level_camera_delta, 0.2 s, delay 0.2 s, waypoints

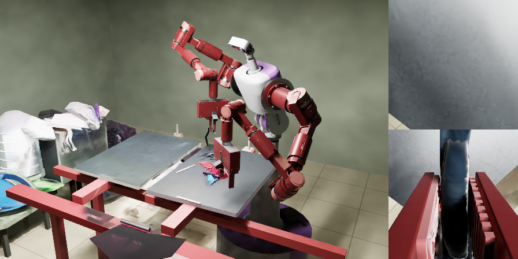R 96 686 1881, -1 100 0, -97 -1 -25, 11. L 132 732 1401, 2 100 1, -34 -1 94, 92. Camera 810, 0 34 94, 100 0 0

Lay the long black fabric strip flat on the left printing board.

R508502490500500500489 L502501500500500500500
